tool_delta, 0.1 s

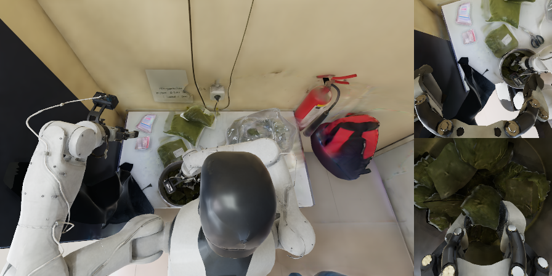R -115 1106 239, -30 94 -17, -51 -1 86, 40. L -301 675 333, 12 84 53, 97 0 -23, 120. Camera 1183, 1 91 41, 100 -2 0

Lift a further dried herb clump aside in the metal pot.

R515506500501496501496
